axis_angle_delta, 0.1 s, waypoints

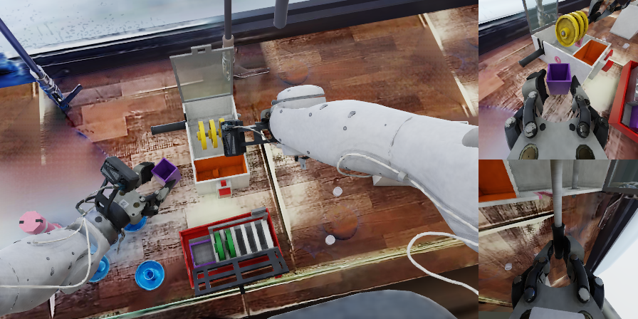R 574 -122 104, 45 1 -89, 89 -4 45, 19. L 518 133 73, 60 -76 -25, -78 -63 2, 43. Camera 188 38 898, 37 -8 -92, -21 -98 0

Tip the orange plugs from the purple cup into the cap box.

right position: 0.1 0.0 -0.8; rotation: 0.18 0.75 0.63 0.7; gripper: 0.0
left position: 0.0 -0.1 -0.7; rotation: 0.76 0.62 0.18 0.3; gripper: 0.0
